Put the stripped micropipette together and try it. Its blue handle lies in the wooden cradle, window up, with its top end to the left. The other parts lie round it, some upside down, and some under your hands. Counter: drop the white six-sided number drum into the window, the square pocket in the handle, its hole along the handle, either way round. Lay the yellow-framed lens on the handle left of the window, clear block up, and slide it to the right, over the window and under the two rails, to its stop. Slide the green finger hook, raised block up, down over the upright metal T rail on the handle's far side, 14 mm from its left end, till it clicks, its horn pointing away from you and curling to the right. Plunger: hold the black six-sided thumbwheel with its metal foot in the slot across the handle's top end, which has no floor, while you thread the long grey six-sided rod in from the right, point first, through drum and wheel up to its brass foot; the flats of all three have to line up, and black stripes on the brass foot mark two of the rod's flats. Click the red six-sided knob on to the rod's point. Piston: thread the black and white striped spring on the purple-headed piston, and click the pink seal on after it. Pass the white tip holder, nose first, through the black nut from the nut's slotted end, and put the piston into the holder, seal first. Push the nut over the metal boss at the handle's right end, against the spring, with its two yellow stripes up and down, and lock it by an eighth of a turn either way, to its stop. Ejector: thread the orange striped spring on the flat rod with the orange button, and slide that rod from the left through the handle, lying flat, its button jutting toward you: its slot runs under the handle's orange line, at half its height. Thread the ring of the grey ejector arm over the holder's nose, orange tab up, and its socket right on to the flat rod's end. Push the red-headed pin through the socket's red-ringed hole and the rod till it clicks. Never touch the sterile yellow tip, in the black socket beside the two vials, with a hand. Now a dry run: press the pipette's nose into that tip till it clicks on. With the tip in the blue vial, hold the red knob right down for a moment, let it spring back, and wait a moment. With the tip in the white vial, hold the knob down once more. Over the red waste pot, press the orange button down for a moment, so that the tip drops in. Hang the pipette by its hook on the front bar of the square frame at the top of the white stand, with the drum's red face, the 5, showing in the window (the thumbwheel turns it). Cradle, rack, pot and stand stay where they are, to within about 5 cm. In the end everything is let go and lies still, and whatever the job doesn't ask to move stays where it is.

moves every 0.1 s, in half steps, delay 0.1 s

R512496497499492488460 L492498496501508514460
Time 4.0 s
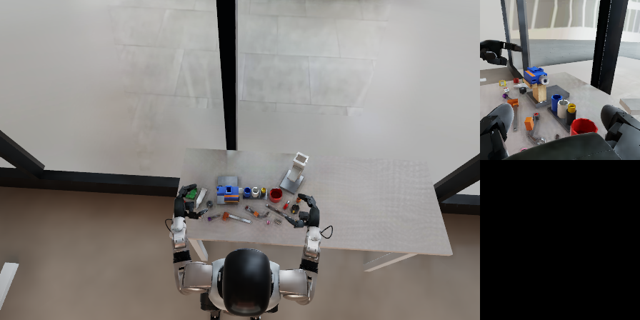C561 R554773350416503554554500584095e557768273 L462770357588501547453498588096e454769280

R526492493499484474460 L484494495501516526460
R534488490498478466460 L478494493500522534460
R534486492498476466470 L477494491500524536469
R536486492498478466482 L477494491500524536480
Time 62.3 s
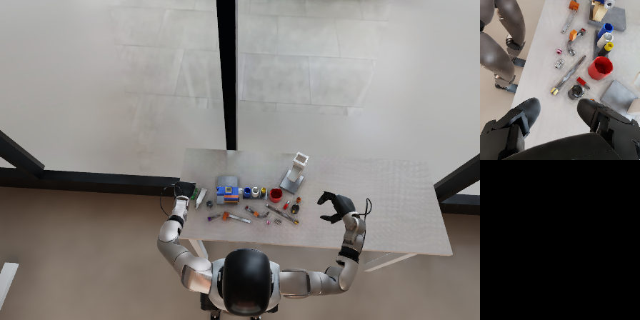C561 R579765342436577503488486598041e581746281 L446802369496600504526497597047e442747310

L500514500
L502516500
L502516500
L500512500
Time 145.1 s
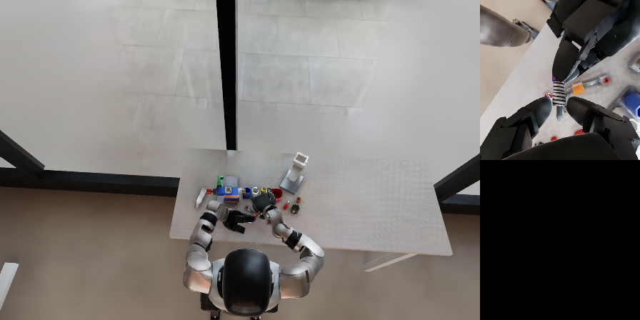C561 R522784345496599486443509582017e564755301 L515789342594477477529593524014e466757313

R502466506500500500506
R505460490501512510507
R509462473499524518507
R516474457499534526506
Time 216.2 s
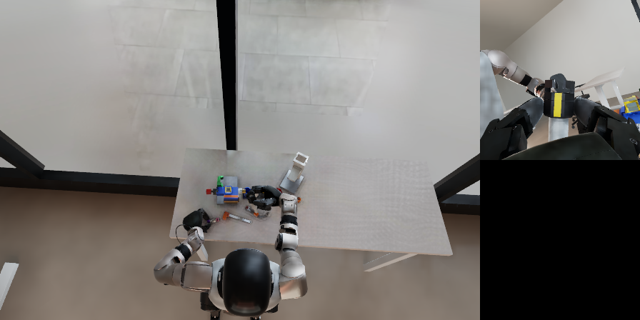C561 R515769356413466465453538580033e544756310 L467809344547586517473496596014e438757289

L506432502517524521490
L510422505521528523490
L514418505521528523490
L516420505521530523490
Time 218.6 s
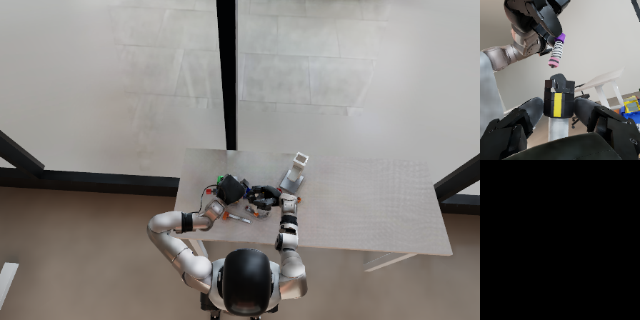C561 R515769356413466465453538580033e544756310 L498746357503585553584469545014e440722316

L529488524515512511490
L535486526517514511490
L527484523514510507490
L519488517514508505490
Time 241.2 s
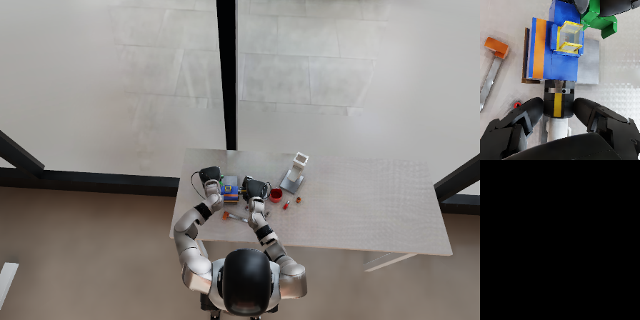C561 R506787371459587527497469595032e534762303 L479780378518598505497495600012e455745320

R502502498518498499490e509508489 L506504498e500502500
R502502496526498499490 L506504496
R502502496518500499490e507508490 L504504498e500502500
R504504498526500499490 L504504498
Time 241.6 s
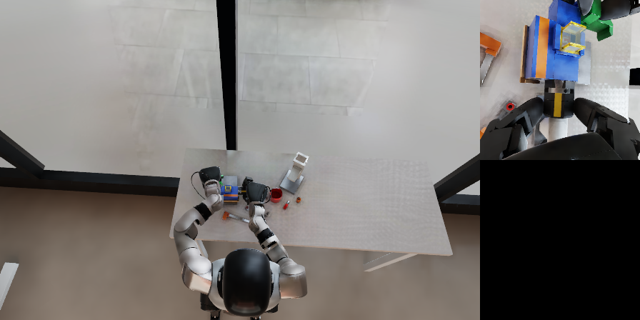C561 R506787371458582538496457590032e535763300 L479780378518598505497495600012e455745320

R504504498532500498490 L504504496
R504504498526500499490e507506490 L504504496e500502500
R504504496526500499490 L504504496
R504504496532500500490 L504504496
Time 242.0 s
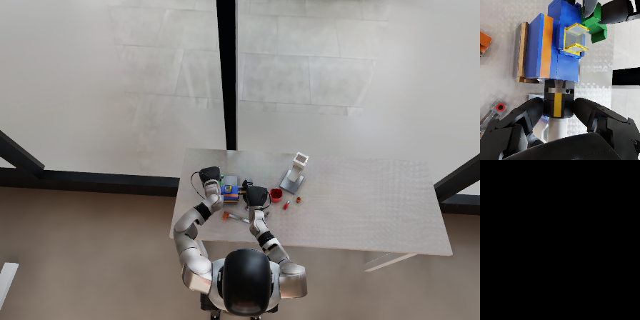C561 R506787371458575551496443582032e536764299 L479780378518598505497495600012e455745319

R506504496540502500490 L502504496
R506506496528502498490e500500500 L504504496e500500500
R506506496528502498490 L502504498
R504506498518500499490
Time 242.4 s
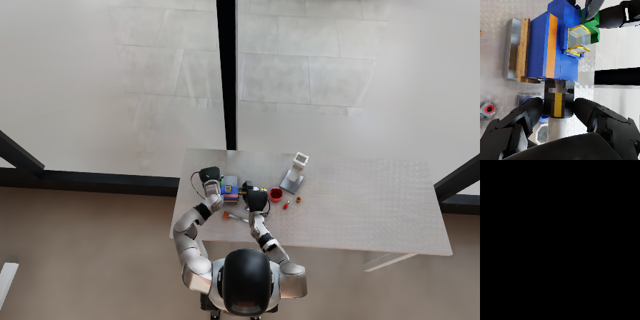C561 R506788371458564565496428569032e536764298 L479780378518598505498495600012e455745319

R506506498510500497490 L502502498
R506506498
R506504498 L502504498
R506506498
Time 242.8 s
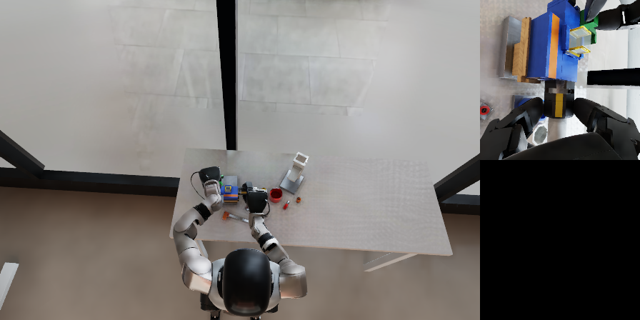C561 R506788371458560568496423564032e536764299 L479780378519598505498495600012e455745319

R506506498
R506506498
R504506498
R504504498
R504504498
R504504498
R504504498 L502502498
R502504500
R504504500 L502504498
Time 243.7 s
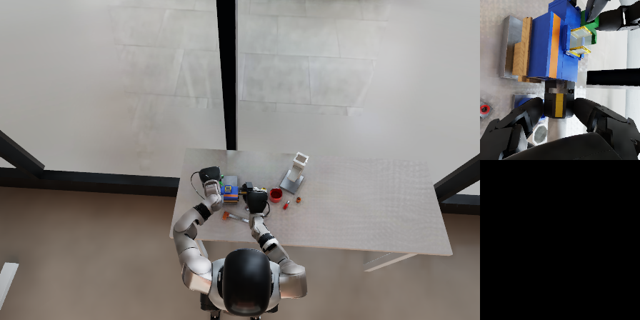C561 R506788371458559569495423564032e536764299 L480780378519598505498495600012e455745319

R504504500
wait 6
R502502500498502500518 L500502498
R500502500498502500518
R504490494498502500510
R505476490500500500508
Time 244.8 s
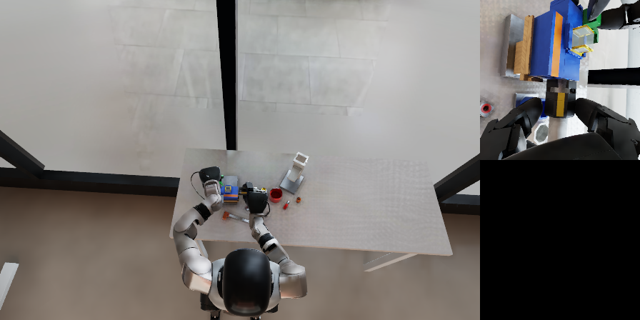C561 R507788370459560568495424564036e537764298 L480780378519598505498495600012e455745319

R509456481502500502507
R511440477504498502506
R525446481498506508495 L500502498498500500525
R537458486491514515494 L500502498498500500525
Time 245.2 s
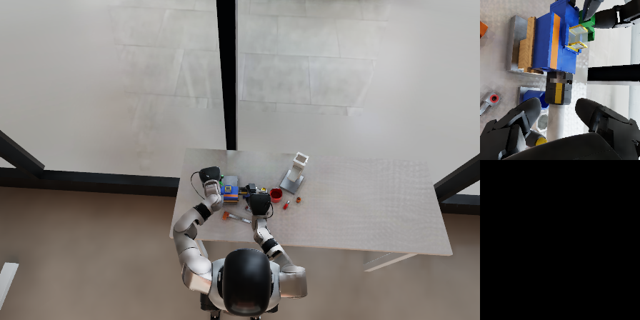C561 R509784366459561567495425566039e540767293 L480780378519598505498495600012e455745319

R558482493483520521500 L500502498498500500517
R574496500481524523500 L494494506504498502512
R578508502479526525500 L494488504502498502510
R578514502477526525500 L494480504502498502508
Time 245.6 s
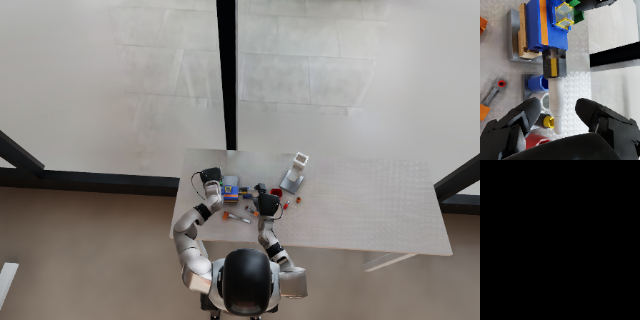C561 R519781365460564566510432573038e544769288 L480781377520598503500497600023e455745319

R578518502477526525500 L494470502502498502507
R578520504477526525500 L494458506504498502506
R578522504477528525500 L496456496508514506505
R578524502475528525500 L497460488513528509505
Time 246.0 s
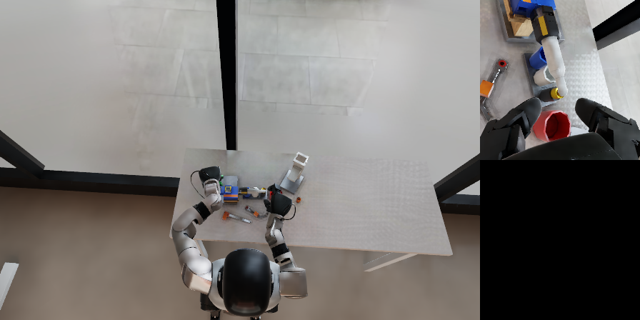C561 R532785365461568562530445578038e546769287 L480778376519598502499498600026e453743319

R578524502475526525500 L503470476517538511505
R580524504477526525500 L510478469515542509505
R576524504477526525500 L512484465515542509505
R576526504477526525500 L512484467517542511505
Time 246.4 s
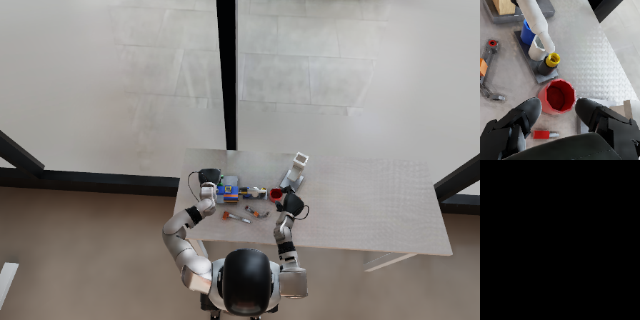C561 R545789365461572558548463579038e548768289 L478774371514599504520493598026e445741316

R576528504477526525500 L514490465517542511505
R576530504477526525500 L512492467517542509505
R574534506475528525500 L512496467517542509500
R572536506475528525500 L514498467517542509500
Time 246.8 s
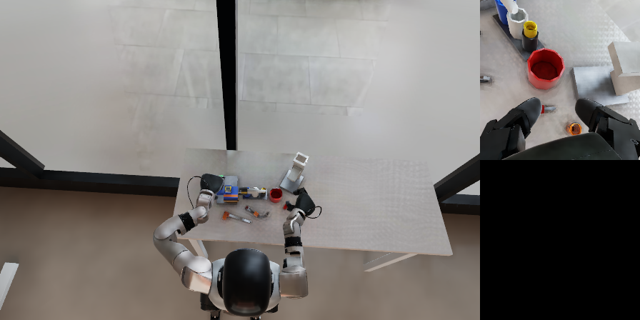C561 R560795367460575552566484574038e551765294 L479775363508599508546489588026e439739311

R556542507477524523500 L514502469517542509500
R542546506479522521500 L514506469517542509500
R520532505489514515500 L512510471517540509500
R512514501496508508500 L512512471517540509500
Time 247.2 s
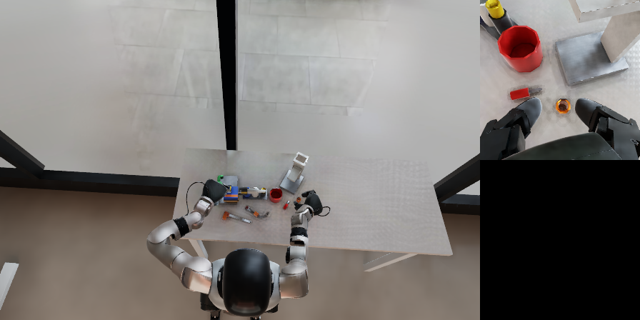C561 R567801368458577548575500567038e553761301 L481776358506599513565486575026e435738308

R506500502 L511516473515540509500
R502492508 L511518473515540511500
R502492506 L509522477515540511500
R502490506 L505526480515540511500
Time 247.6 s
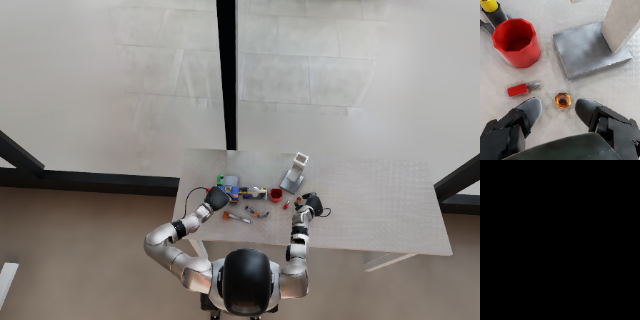C561 R568803367457577547576502565038e553760302 L483781352504598521584486553026e434737306

R502490508 L503530482513540509500
R502494504 L503532484513538509500
L503532488513538511500
L505532490513540509500
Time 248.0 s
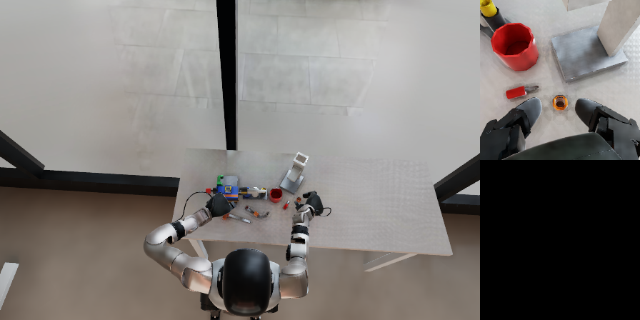C561 R568802368457576548576502565038e553760302 L483787349503596526595489530026e434738306

L504532492513540509500
L502536492513540509500
L500536496513538511500
L498536498513538511500
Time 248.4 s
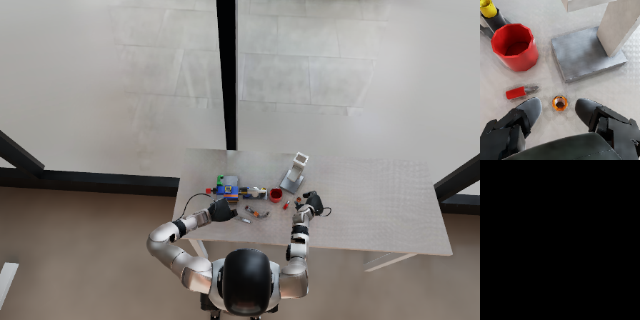C561 R568802368457576549576502565038e553760302 L484792347504595532599493508026e436739308

L498532500511536509500
L496528502510530507500
L496524502508524506500
L496514504504514504500
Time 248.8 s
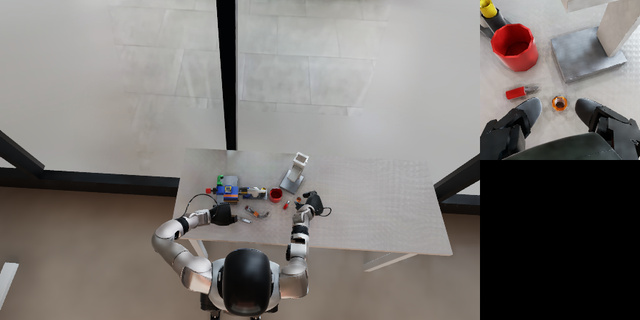C561 R568802368457576549576502565038e553760302 L484798347506593537599499486026e439741311

L496510504504512504500
L498508506504512502500
L500512506506516502500
L498512506506516504500
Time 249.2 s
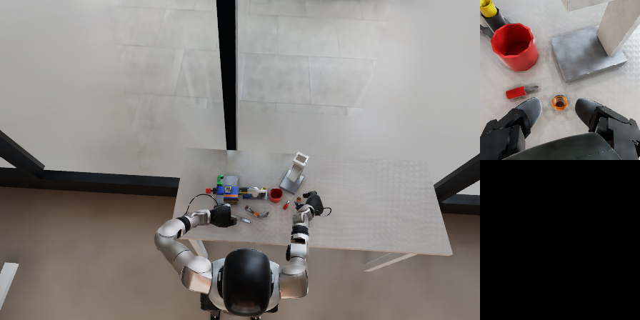C561 R568802368457576549576502565038e553760302 L484801347508592539597502476026e441742312

L496512506504512504500
L496504504502506502500
L498500504
L500496504
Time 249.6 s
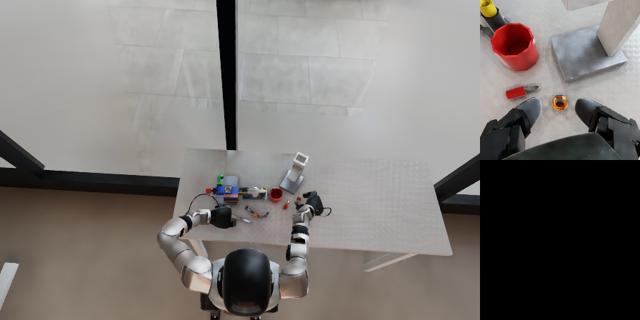C561 R568802368457576549576502565038e553760302 L484803347508591540595505470026e443743313

L500496506
L500496504
L500494504
L500496504
